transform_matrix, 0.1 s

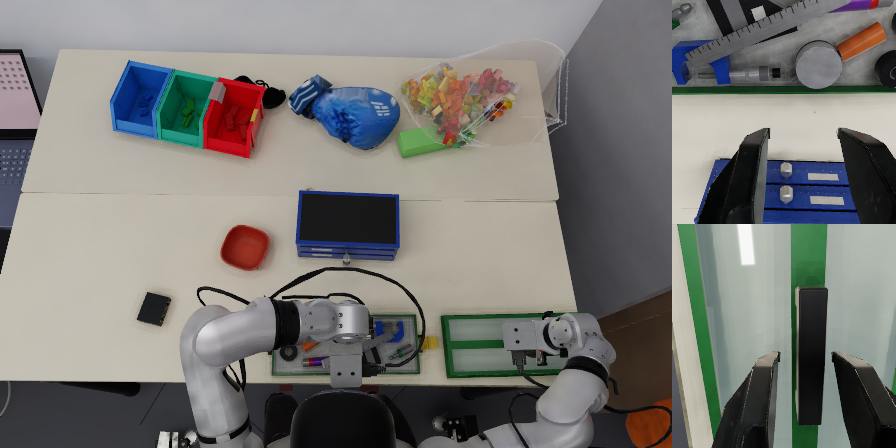R 227 -354 35, 3 17 -98, 100 4 4, 26. L 221 -5 143, 12 -1 -99, -3 100 -1, 33. Camera 63 20 1018, 37 0 -93, 3 -100 2
right matrix: -0.050 0.998 0.030 0.227 0.984 0.044 0.172 -0.354 0.171 0.038 -0.985 0.035; gripper: 0.026
left matrix: -0.993 -0.031 0.118 0.221 -0.032 0.999 -0.010 -0.005 -0.118 -0.014 -0.993 0.143; gripper: 0.033

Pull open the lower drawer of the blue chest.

right matrix: -0.048 0.998 0.030 0.227 0.984 0.042 0.175 -0.354 0.174 0.038 -0.984 0.052; gripper: 0.028
left matrix: -0.973 -0.021 0.230 0.253 -0.024 1.000 -0.010 -0.005 -0.230 -0.015 -0.973 0.125; gripper: 0.032
